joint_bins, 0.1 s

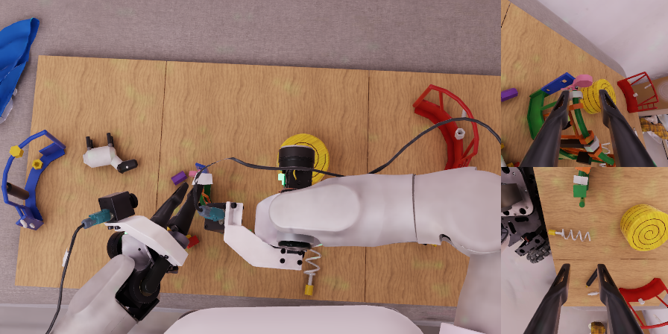R joints -99 -21 102 -15 90 -5 72, 218 -20 189, -1 1 -100, 99 -10 -1, 25. L joints -6 40 -37 -22 -83 21 -2, 275 104 147, 83 -45 -34, -8 -70 71, 28. Camera 141 26 1058, 18 0 -98, -3 -100 0

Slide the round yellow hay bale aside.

128 128 128 128 128 128 128 155 130 130 129 126 128 128 127 171
